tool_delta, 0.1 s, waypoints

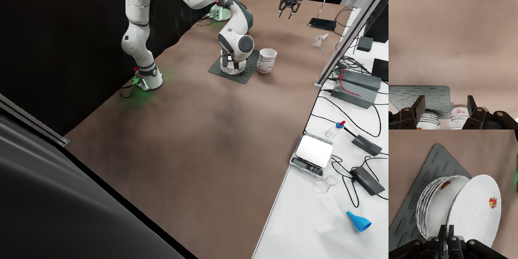R 206 714 984, 4 73 68, 3 -69 73, 7. L 626 686 1425, -33 80 -50, 84 0 -54, 64. Camera 860, -7 83 55, 100 8 0

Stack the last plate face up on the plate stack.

R496494509500499501493 L500500500500500500501
